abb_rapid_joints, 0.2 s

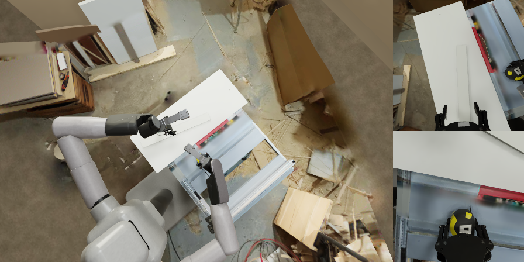R joints 82 10 -99 -71 27 46 59, 433 61 15, -3 17 -98, 99 16 0, 56. L joints -126 71 128 -113 -138 59 44, 417 310 146, 28 -1 -96, -27 -96 -7, 70. Camera 410 89 1201, 9 10 -99, 78 -63 0
T_ROB_R: MoveAbsJ [81.7,9.7,-98.9,-70.5,26.6,46.0,58.8], vmax, fine, tool0;
T_ROB_R: g_MoveTo 55.9;
T_ROB_L: MoveAbsJ [-125.7,70.5,128.1,-112.5,-138.1,58.6,44.3], vmax, fine, tool0;
T_ROB_L: g_MoveTo 69.7;

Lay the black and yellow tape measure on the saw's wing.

T_ROB_R: MoveAbsJ [81.7,9.8,-98.8,-70.6,26.8,46.5,58.5], vmax, fine, tool0;
T_ROB_R: g_MoveTo 14.6;
T_ROB_L: g_MoveTo 70.4;
